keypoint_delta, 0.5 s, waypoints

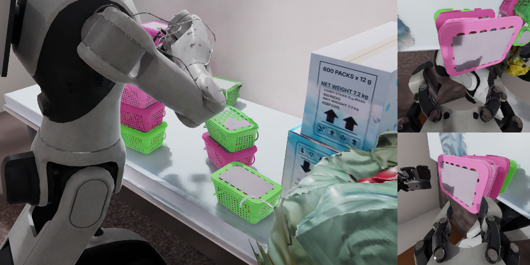R -166 494 1350, -51 69 52, 64 71 -31, 52. L -307 496 1450, 30 93 -20, 77 -36 -52, 96. Camera 833, -1 49 87, 100 1 0

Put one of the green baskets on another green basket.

R541493457518510512526509499 L556501486491492490534494485
